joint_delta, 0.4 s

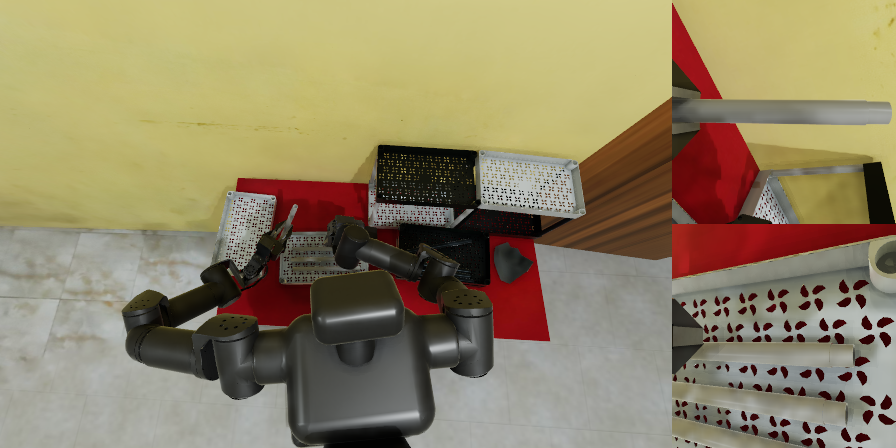R joints -31 -12 63 -93 -158 -64 -57, 359 41 53, 2 34 -94, -100 9 1, 0. L joints -33 68 -88 -104 38 -24 21, 399 178 160, 78 -55 -30, -61 -77 -19, 17. Camera 25 26 1290, 31 -2 -95, -9 -100 -1

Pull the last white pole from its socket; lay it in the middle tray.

R502465496442501480481500 L462514495422495652511483
